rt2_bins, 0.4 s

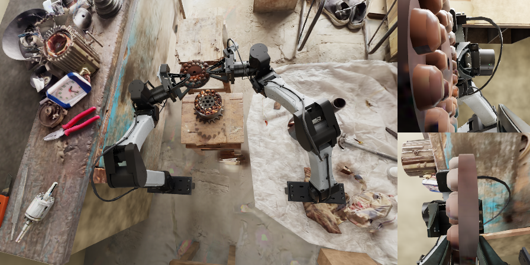R 425 102 258, -4 100 0, -5 -1 -100, 22. L 380 183 276, 40 -92 0, 0 0 100, 59. Camera 2 1 945, 25 19 -95, 5 -98 -18

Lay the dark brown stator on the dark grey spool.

0 131 119 109 118 143 120 255 118 146 122 128 136 147 37
